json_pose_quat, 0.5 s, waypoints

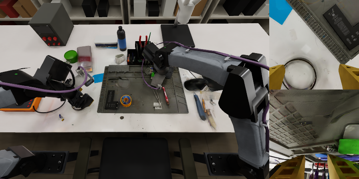R 436 -161 23, 37 -31 -87, 48 87 -11, 29. L 275 238 76, 29 -26 -92, -66 -75 0, 75. Camera 61 -3 542, 46 2 -89, 1 -100 -1
{"right": {"position": [0.436, -0.161, 0.023], "rotation": [0.225, 0.227, 0.941, -0.111], "gripper": 0.029}, "left": {"position": [0.275, 0.238, 0.076], "rotation": [0.072, 0.917, -0.346, 0.185], "gripper": 0.075}}

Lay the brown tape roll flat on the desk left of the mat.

{"right": {"position": [0.453, -0.160, 0.040], "rotation": [0.237, 0.242, 0.938, -0.073], "gripper": 0.030}, "left": {"position": [0.271, 0.085, 0.094], "rotation": [0.033, 0.910, -0.404, 0.090], "gripper": 0.076}}
